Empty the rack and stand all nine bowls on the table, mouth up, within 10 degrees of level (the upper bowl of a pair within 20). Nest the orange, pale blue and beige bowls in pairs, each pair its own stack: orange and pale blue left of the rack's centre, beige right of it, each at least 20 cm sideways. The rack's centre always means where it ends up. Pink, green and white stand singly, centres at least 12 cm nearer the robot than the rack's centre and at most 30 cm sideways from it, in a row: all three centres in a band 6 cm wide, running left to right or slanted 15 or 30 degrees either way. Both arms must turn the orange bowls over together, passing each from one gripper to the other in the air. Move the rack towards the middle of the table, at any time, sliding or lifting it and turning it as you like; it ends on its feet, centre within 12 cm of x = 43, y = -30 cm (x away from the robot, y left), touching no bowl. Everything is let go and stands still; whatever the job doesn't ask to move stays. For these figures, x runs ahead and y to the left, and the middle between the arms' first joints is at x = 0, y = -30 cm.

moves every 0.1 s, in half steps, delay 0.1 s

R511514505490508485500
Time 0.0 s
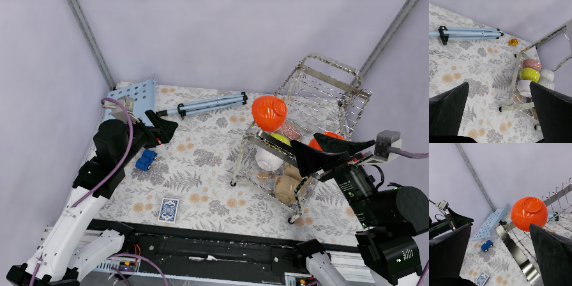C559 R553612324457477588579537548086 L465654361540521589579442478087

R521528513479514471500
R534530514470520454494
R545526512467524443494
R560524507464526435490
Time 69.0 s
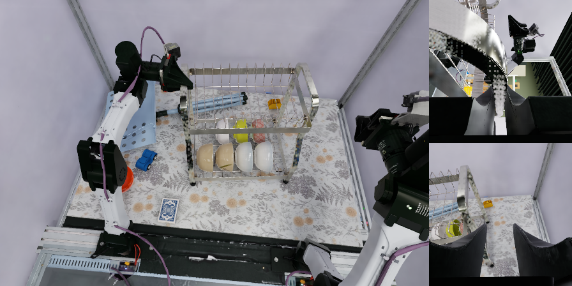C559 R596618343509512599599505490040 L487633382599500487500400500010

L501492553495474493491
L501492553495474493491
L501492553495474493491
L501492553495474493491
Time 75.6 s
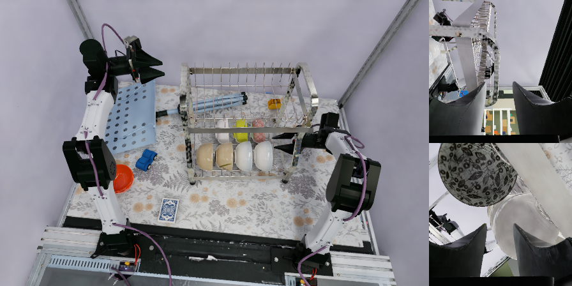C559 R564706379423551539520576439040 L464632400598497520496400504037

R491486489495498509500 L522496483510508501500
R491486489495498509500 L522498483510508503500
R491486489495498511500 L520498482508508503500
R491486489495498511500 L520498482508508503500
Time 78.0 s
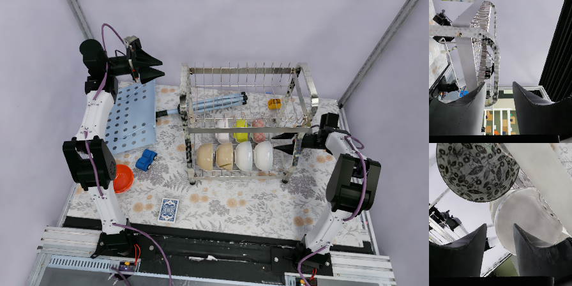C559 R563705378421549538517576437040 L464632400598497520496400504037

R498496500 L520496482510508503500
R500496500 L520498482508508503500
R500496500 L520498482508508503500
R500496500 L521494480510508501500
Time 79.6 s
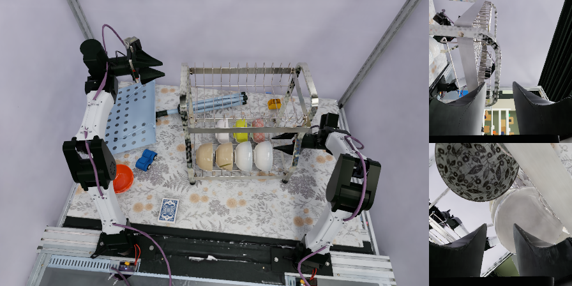C559 R563705377421549537517576437040 L464633400598498520496400506037

R500496502 L521490480512508501500
L521492480512508501500
L523492481512508501500
R500496502 L523494481512508501500
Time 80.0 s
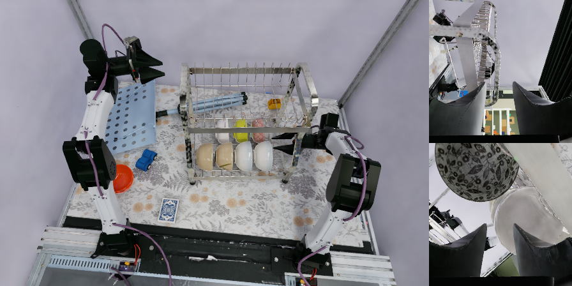C559 R563705377421549537517576437040 L464633400598497520496400505037

R500496502 L520494482510508501500
R500496502 L520494482510508501500
L520496482510508501500
L520496482510508503500
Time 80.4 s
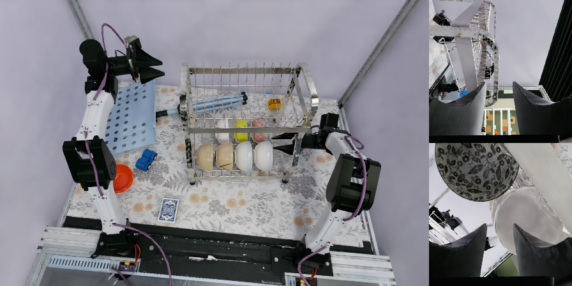C559 R563705377421549537517576437040 L464632400598497520496400504037

L520498482508508503500
L520498482508508503500
L523494481510508501500
L521492480512508501500
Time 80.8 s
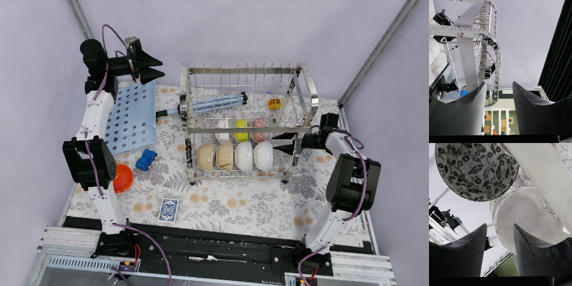C559 R563705377421548537517576437040 L464633400598498520496400506037

L521490480514508502500
L521492480512508501500
L523494481510508501500
L523494481510508501500
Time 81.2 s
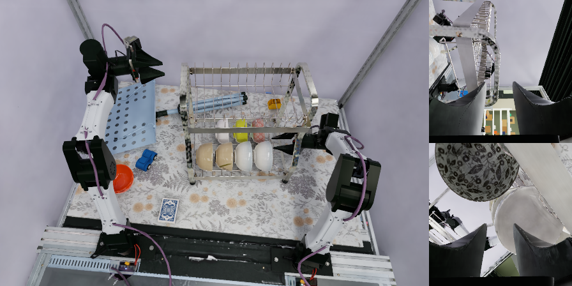C559 R563705377421548537517576437040 L464632400598497520496400504037

R485502504 L520496482510508501500
R471506504502502496500 L520496482510508501500
R461508505 L520496482510508503500
R457512503 L520498482508508503500
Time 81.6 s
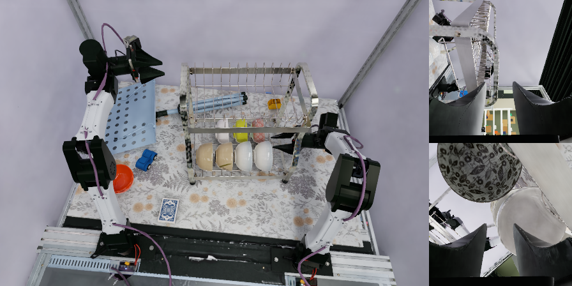C559 R561704378421548537516576437040 L464632400598497520496400504037

R462514497 L520498482508508503500
R470514498501504494500 L521494480510508501500
R484512498499504494500 L523492481512508501500
R496508498500502496500 L523490481514508502500
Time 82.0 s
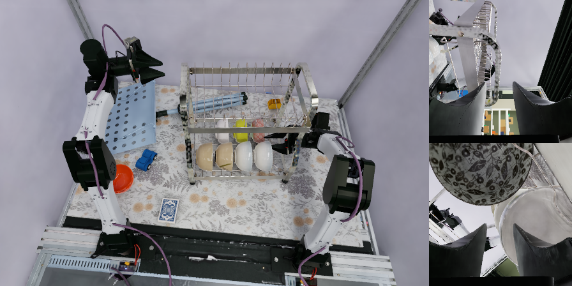C559 R554704378419547536516577438040 L464633400598498520496400506037

R502510496501502494460 L521492480512508501500
R504510497501502494460 L521494480512508501500
R502510496499502494475 L521494480510508501500
R504510497501502494500 L522496483510508501500
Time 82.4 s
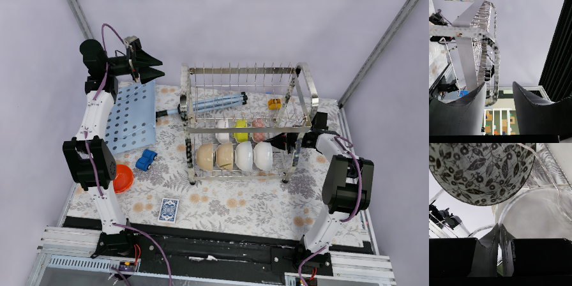C559 R553704378419547535516576437005 L464632400598497520496400504037

R506510499501502494500 L520496482510508503500
R506510499501502494500 L520496482510508503500
R508492501509504509496 L520496482510508503500
R510476501519506523496 L523492481512508501500
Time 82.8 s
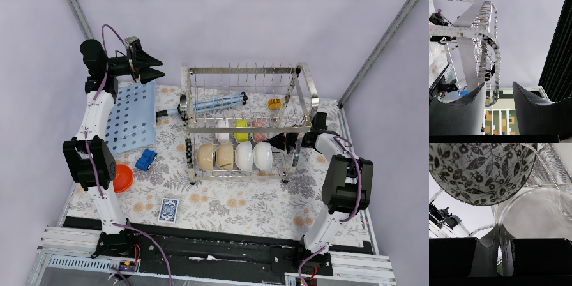C559 R553704378419546535516576437005 L464633400598498520496400505037

R512468500524508533496 L523490481512508501500
R510456497529506540496 L521488480514508502500
R505446495531504542496 L521490480512508501500
R501440488533502542496 L521492480512508501500
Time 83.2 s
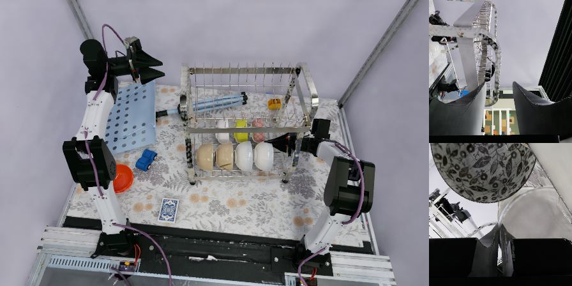C559 R555704378416534542503581441005 L464633400598498520496400505037

R502448484524500537496 L521492480512508501500
R500454482514498534496 L521492480510508501500
R501442488501492522496 L521494480510508501500
R503438492490488515496 L522494483510508501500
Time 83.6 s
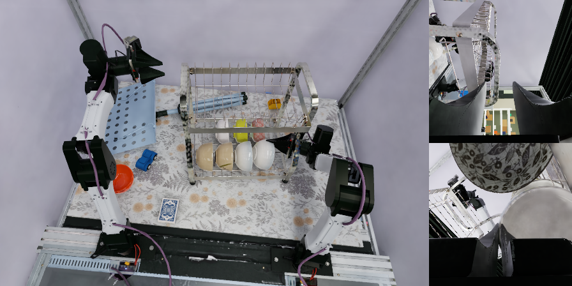C559 R555699377413516546487584447005 L464632400598497520496400504037

R510444499475484509496 L522494483510508503500
R517440510467480508497 L520496482510508503500
R519448510471482504497 L520496482510508503500
R518470504473486505497 L521490480512508501500
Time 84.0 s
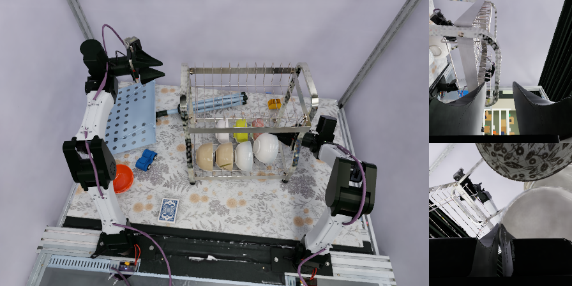C559 R556689380409516539489580441004 L464633400598498520496400506037

R507520493473492507497 L523488481514508502500
R498546488477496505496 L521488480514508502500
R496540487485498504497 L521490480512508501500
R497528490491498505496 L521490480512508501500
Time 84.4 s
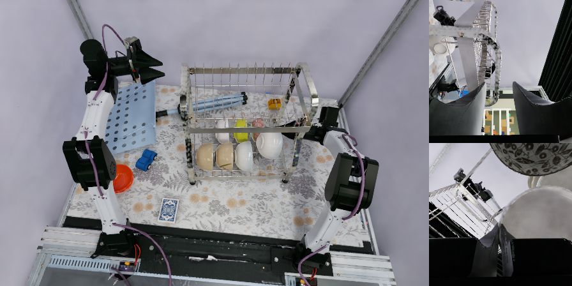C559 R558687382408519535491576435004 L464633400598498520496400505037

R497526490494498503497 L523490481512508501500
R499524490494498503497 L521492480512508501500
R497524490494498503496 L521492480510508501500
R497524490491498505497 L521492480510508501500
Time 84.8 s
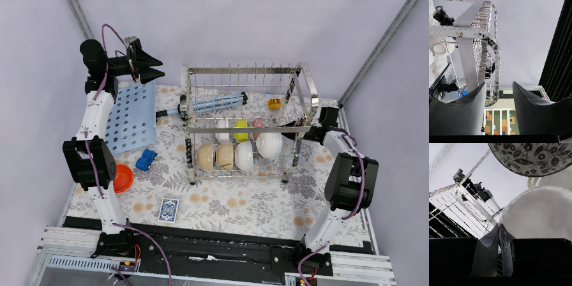C559 R558688382408519535491576436004 L464633400598497520496400505037

R497524490491498505497 L523494481510508501500
R499524490491498505497 L522494483510508501500
R499524490491498505496 L520496482510508503500
R497524490491498505497 L520496482510508503500
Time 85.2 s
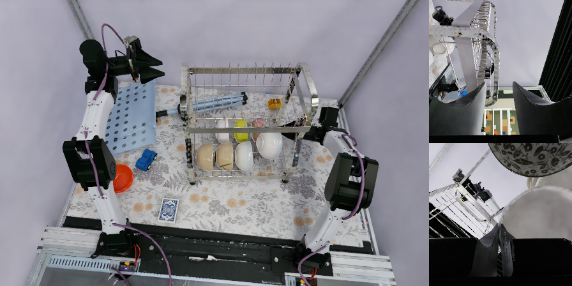C559 R558688382408519535491576436004 L464632400598497520496400504037

R497524490491498505496 L520496482510508503500
R497524490491498505497 L521492480512508501500
R497524490491498505497 L521490480514508502500
R497524490491498505497 L521488480514508502500
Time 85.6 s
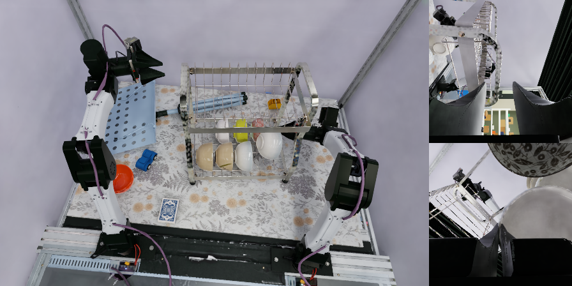C559 R558688382408519535492576436004 L464633400598498520496400506037

R497524490491498505497 L523492481512508501500
R499520492491498505497 L523492481510508501500
R499512494496498503497 L523492481510508501500
R499502496 L520492482510508501500
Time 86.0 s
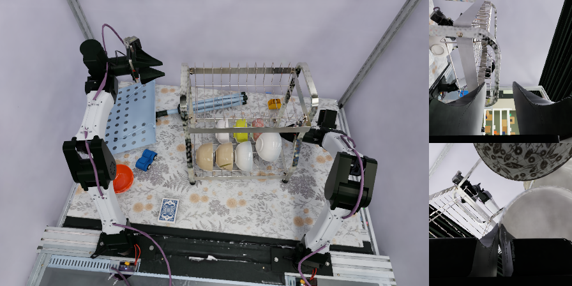C559 R558691381408519534491574433004 L464633400598497520496400505037

R499496496 L520494482510508501500
R499494496 L520494482510508501500
R499494496 L520494482510508501500
R499494496 L520496482510508503500
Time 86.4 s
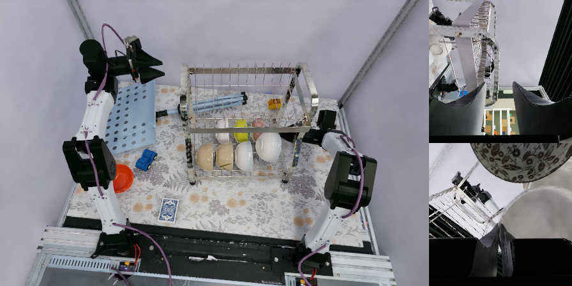C559 R558691381408519534491574433004 L464632400598497520496400504037

R499494496 L520496482510508503500
R500494496 L522496483510508503500
R500494496 L523492481512508501500
R499494496 L521490480514508502500
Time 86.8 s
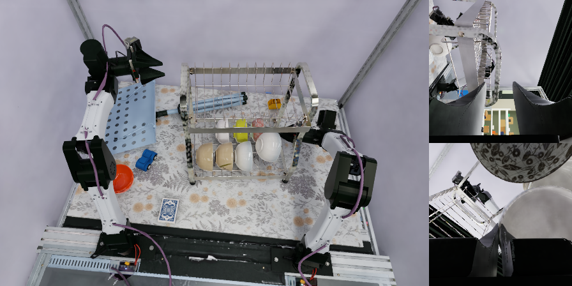C559 R558691381408519534491574433004 L464633400598498520496400506037

R499494496 L521490480514508502500
R499494496 L521492480512508501500
R500494496 L523492481510508501500
R499494496 L521492480510508501500
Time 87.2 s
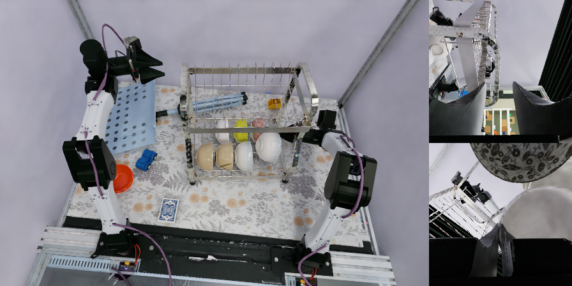C559 R558691381408519534491574433004 L464633400598497520496400505037

R499494496 L520494482510508501500
R499494496 L520494482510508501500
R500494496 L520496482510508503500
R500494496 L522496483510508503500
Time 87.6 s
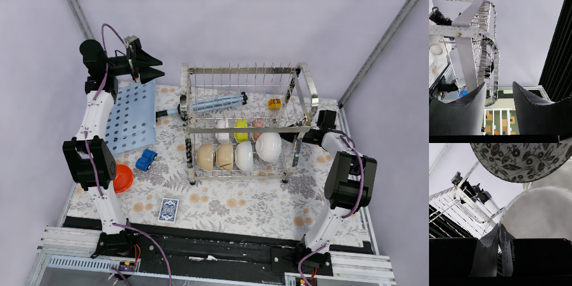C559 R558691381408519534491574433004 L464632400598497520496400504037

R499494496 L520496482510508503500
R499494496 L523492481512508501500
R499494496 L521490480514508502500
R500494496 L521488480514508502500
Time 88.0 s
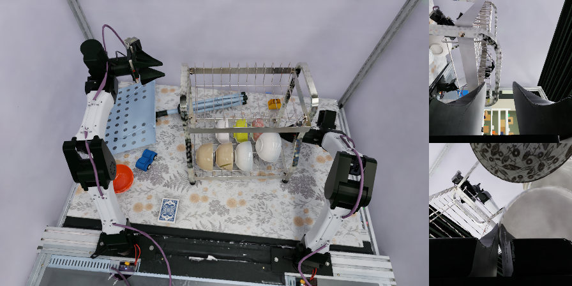C559 R558691381408519534491574433004 L464633400598498520496400506037

R499494496 L521490480512508501500
R499494496 L521492480510508501500
R499494496 L523492481510508501500
R499494496 L523494481510508501500
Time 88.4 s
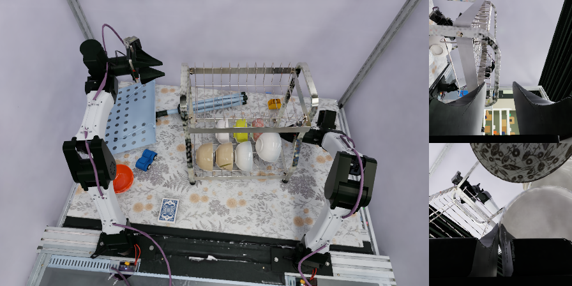C559 R558691381408519534491574433004 L464633400598497520496400505037

R500494496 L521494480510508501500
R500494496 L520494482510508501500
R500494496 L520494482510508503500
R498494498 L522496483510508503500
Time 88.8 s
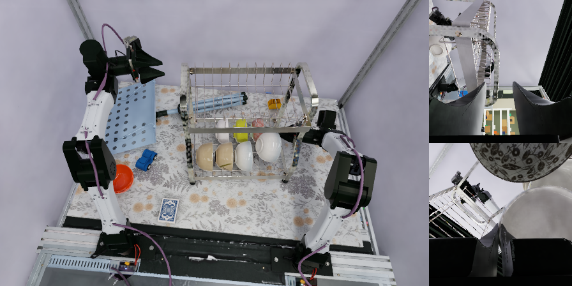C559 R558691381408519533491574433004 L464632400598497520496400505037

R500496498 L520496482510508503500
R500496498 L521492480512508501500
R500496498 L521488480514508502500
R498496498 L521488478514508502500
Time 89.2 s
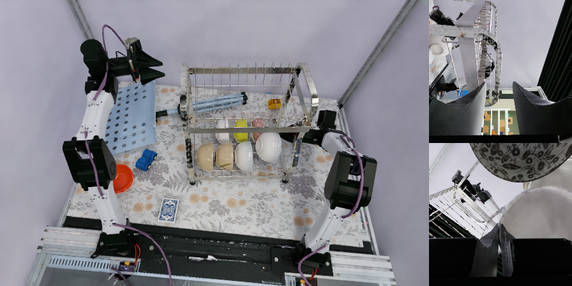C559 R557691381408519533491574433004 L464633400598498520496400506037

R500496498 L523490481512508501500
R500496498 L523490481512508501500
R500496498 L523492481512508501500
R521480513507508491497 L521492480512508501500
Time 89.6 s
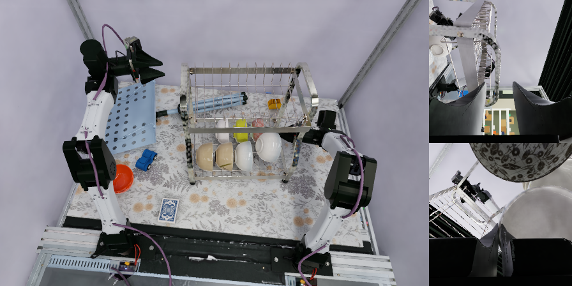C559 R557691381408519533491574433004 L464633400598497520496400505037

R541464525515516480497 L521492480512508501500
R561450540524524471497 L521492480510508501500
R578436556533530460497 L521494480510508501500
R587424563540532453497 L520494482510508503500
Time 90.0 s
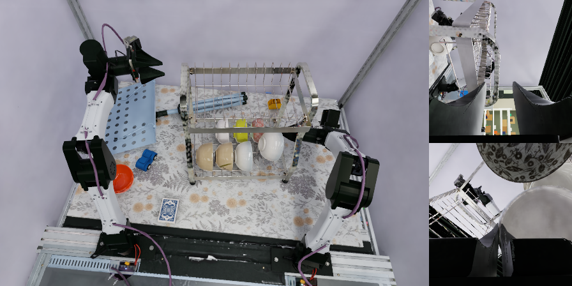C559 R562690383410522538491575435004 L464632400598497520496400504037

R587416563543534449497 L520496482510508503500
R597402561548536441497 L520496482510508503500
R607392560552538436497 L521492480512508501500
R617368551557540431497 L523488481514508502500
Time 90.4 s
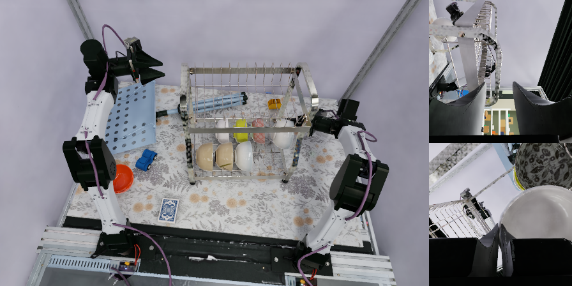C559 R574683392421530553498586449004 L464633400598498520496400506037

R620350539559542429496 L523488479514508502500
R609326518560542427497 L523490481512508501500
R596306502562540427497 L521490480512508501500
R575292483562536427496 L521490480512508501500
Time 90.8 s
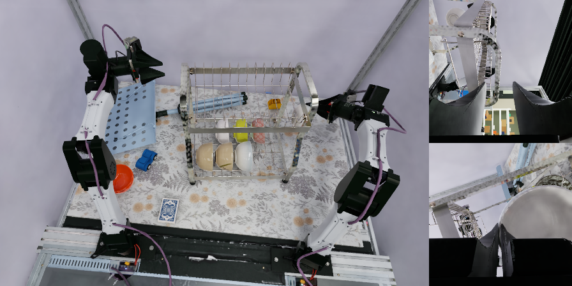C559 R589666397440534572516594468004 L464633400598498520496400505037

R558284471562534427497 L521492480512508501500
R534286456561532431497 L521492480510508501500
R515288445561530433497 L521492480510508501500
R511342457547526447497 L520494482510508501500
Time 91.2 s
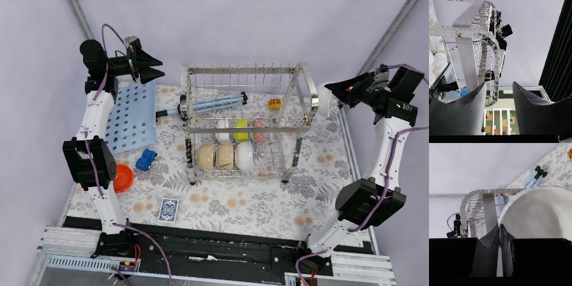C559 R595640394456529585539592490004 L464632400598497520496400504037

R511390473533522462497 L520496482510508503500
R519436490521520474497 L520496482510508503500
R524462501514520482497 L522496483510508503500
R524462503514518482497 L523492481512508501500
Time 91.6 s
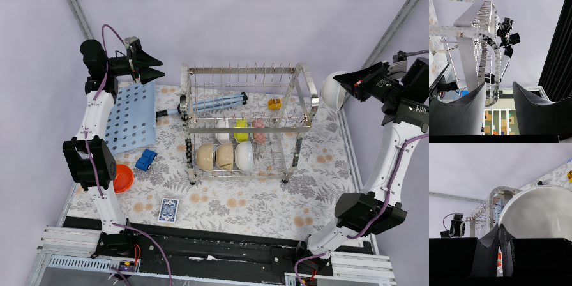C559 R594628389462524589549587498004 L464633400598498520496400506037

R522458505516516482497 L523490481514508502500
R520456504516516482497 L521488480514508502500
R522454505518516482497 L521490480512508501500
R522452505520516482497 L521490480512508501500
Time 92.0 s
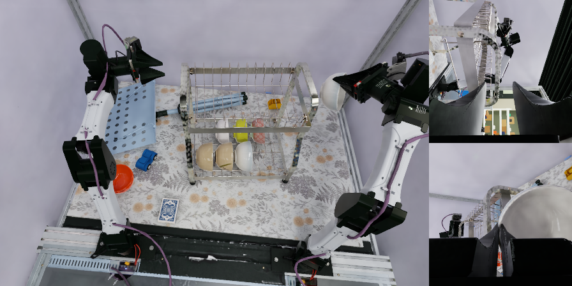C559 R594629388462526589549587496004 L464633400598498520496400505037

R521452507520516482497 L521492480512508501500
R519452506520516482497 L521492480510508501500
R521452507520516482497 L521494480510508501500
R521452507520516482497 L520494482510508501500
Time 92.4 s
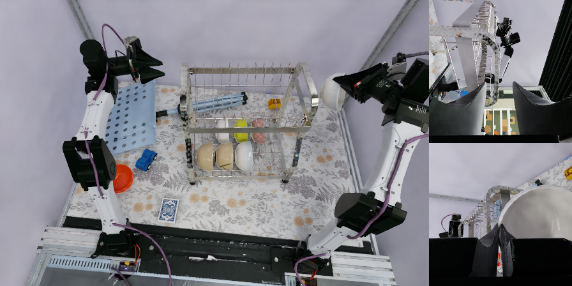C559 R594629388463526589549587496004 L464632400598497520496400504037

R500500500500500500497 L522494483510508503500
L522496483510508503500
L520496482510508503500
R507494505504504497497 L521490480512508501500
